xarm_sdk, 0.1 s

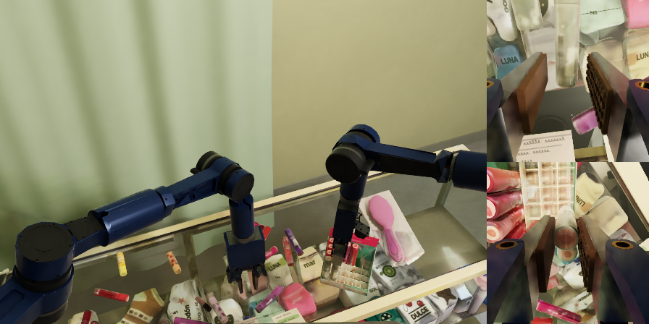R 514 -183 106, -2 1 -100, -94 34 2, 16. L 494 26 29, 1 -3 -100, 19 -98 4, 27. Camera -120 30 936, 76 0 -65, -1 -100 -2
right.set_servo_cartesian([514.3, -183.3, 105.6, 178.6, 0.3, -110.1])
right.set_gripper_position(179)
left.set_servo_cartesian([494.0, 25.7, 28.5, 178.0, 0.0, 11.0])
left.set_gripper_position(306)

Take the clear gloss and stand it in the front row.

right.set_servo_cartesian([515.2, -183.8, 103.7, 178.6, 0.3, -110.0])
right.set_gripper_position(105)
left.set_servo_cartesian([493.9, 25.7, 26.6, 178.0, -0.1, 11.0])
left.set_gripper_position(316)
